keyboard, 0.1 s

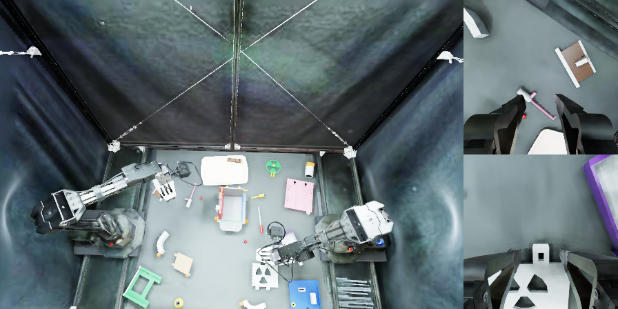R 182 1236 114, -10 100 1, 99 10 -6, 46. L -249 1083 363, 0 100 0, -48 0 88, 33. Camera 1254, 2 90 44, 100 -2 0

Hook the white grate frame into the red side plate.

-
